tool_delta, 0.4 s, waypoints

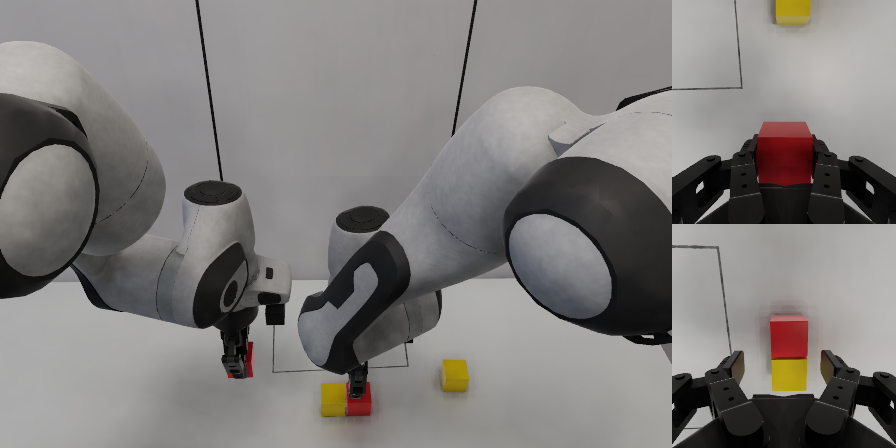R 42 795 564, 0 100 0, 3 0 -100, 66. L -139 753 559, 1 100 0, 4 0 -100, 37. Camera 882, 1 65 76, 100 -2 0

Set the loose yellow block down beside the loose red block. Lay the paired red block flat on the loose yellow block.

R659469501500500506501 L644509511500500500463
